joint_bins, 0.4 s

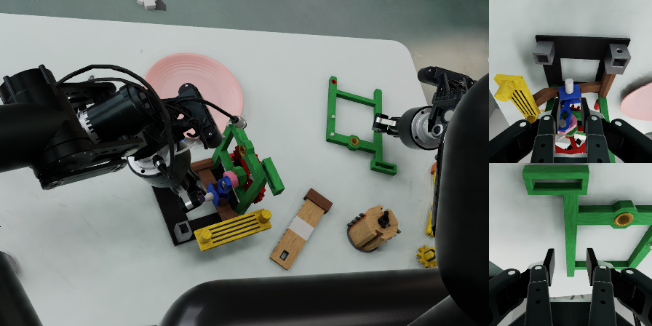R joints 79 -38 -35 64 -35 8 -18, 472 -398 51, 49 -13 -86, 28 96 1, 37. L joints -73 23 5 -84 107 -32 -16, 341 21 97, 6 -51 -86, 96 25 -8, 28. Camera 3 203 857, 42 -30 -85, -15 -95 27

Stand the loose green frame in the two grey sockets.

117 141 129 104 129 132 137 110 128 128 128 128 128 128 128 86
